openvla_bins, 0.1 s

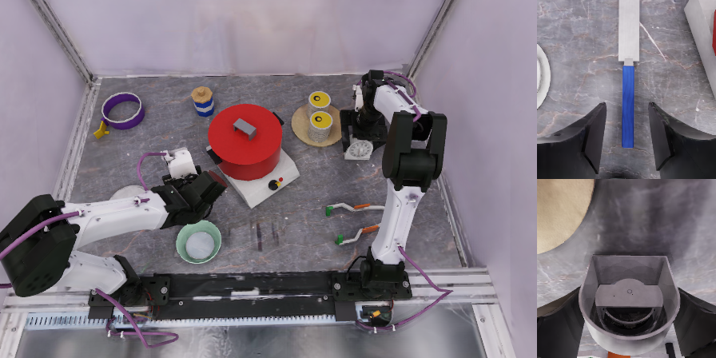R 282 -102 1036, -1 33 94, 100 3 0, 79. L -220 29 916, -29 -41 86, 94 -29 18, 45. Camera 903, 1 -47 -88

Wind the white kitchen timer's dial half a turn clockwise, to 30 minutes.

128 128 128 128 128 128 111 128 128 128 128 128 128 132
